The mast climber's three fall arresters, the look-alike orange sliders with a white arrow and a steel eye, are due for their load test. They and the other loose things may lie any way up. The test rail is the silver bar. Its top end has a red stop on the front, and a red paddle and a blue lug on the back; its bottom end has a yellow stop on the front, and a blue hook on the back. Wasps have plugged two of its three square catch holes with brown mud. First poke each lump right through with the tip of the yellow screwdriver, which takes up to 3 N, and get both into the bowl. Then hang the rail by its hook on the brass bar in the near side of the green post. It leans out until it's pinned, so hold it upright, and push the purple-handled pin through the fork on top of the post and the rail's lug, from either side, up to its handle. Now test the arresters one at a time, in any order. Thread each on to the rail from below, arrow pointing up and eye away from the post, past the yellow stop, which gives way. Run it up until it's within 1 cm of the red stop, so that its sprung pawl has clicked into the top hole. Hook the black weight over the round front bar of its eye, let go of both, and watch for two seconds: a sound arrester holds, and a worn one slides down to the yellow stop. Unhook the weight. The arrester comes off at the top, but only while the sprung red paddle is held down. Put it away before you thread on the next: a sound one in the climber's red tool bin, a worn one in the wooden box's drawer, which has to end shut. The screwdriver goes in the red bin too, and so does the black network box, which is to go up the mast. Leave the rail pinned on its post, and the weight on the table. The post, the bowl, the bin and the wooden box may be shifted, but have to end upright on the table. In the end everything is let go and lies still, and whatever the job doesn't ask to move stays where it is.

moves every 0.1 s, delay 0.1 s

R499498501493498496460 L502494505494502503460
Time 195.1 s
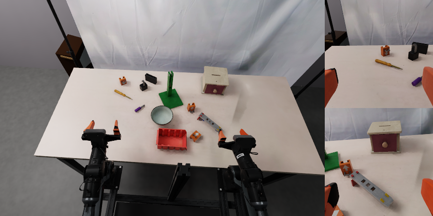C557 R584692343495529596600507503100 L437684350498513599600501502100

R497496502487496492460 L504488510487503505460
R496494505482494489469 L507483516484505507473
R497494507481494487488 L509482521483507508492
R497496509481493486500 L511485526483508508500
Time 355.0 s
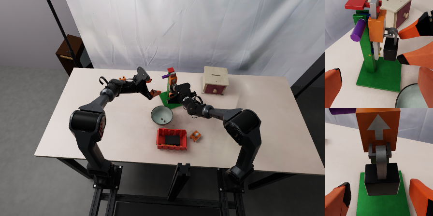C557 R522701407468549581593502536071 L493684403574550545552499415090

hold
hold
hold
hold
hold
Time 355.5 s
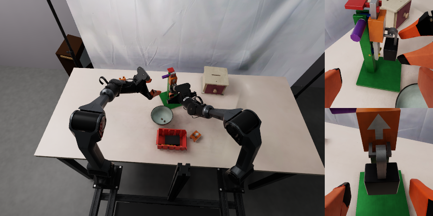C557 R522701407468549581593501537071 L493684403574550545552499415090

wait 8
R498505506501500500495
R497510513502499500495
R495512517
R495511519
R496508517
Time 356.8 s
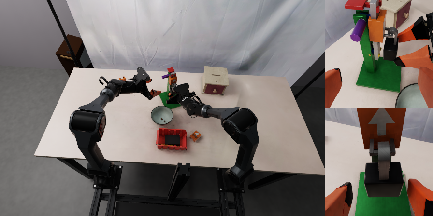C557 R521704409467549580592501538067 L493684403574550545552499415090

R497505515
R499503512
R500502510
R501502508
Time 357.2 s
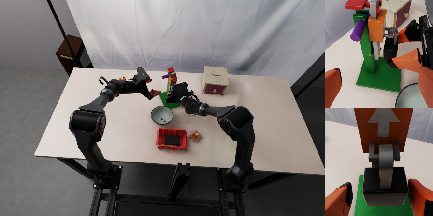C557 R519705412466549580592501538067 L493684403574550545552499415090

R501501507
R501501507
R502500507
R502500506
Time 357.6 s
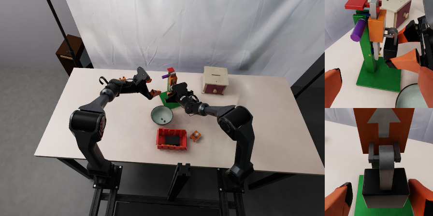C557 R519706412466549580592501538067 L493684403574550545552499415090

R502500505
R501500503501501500460
R500500501500500500460
R500500500500500500460
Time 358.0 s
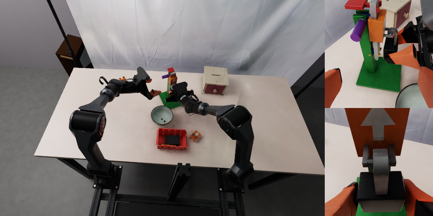C557 R520706414467548581593500537048 L493684403574550545552499415090

R500500500500500500460
R500500500500500500460
R500500500500500500460
R500496500
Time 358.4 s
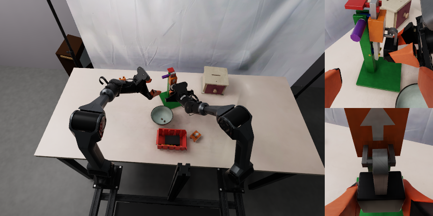C557 R520706414467548581593500537044 L493684403574550545552499415090

R500492500
R500489500
R499486499
R499484500
R499482500
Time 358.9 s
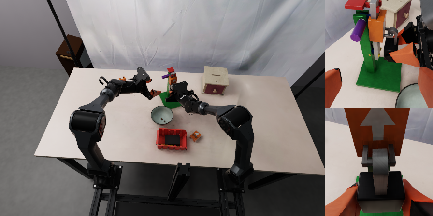C557 R520706414468550580593500537044 L493684403574550545552499415090

R499482500
R499481501
R499481501503500502490
R499481501503500502490
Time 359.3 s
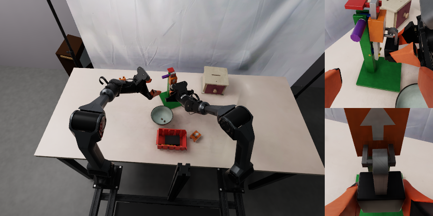C557 R520706413468551580593500537044 L493684403574550545552499415090

R499481501503500502490
R498481501503500502490
R498482502503500502490
R498483502504500502490
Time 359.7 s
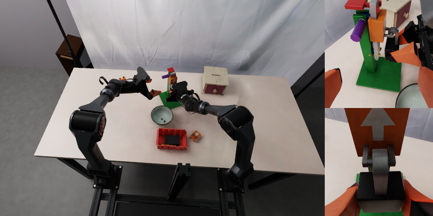C557 R520705413468552579593500538044 L493684403574550545552499415090

R499485503504500502490
R499487503503501502490
R499491503503500501490
R499494503
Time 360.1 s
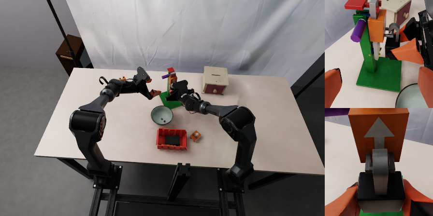C557 R520703413467551580593500538044 L493684403574550545552499415090

R500496502
R500497502
R500498502
hold
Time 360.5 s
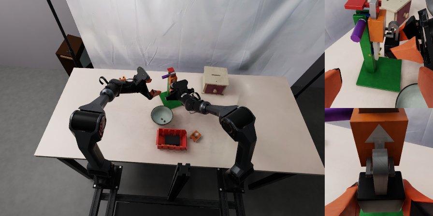C557 R520702413467549580593500538044 L493684403574550545552499415090

hold
hold
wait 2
R502501497
R503501494
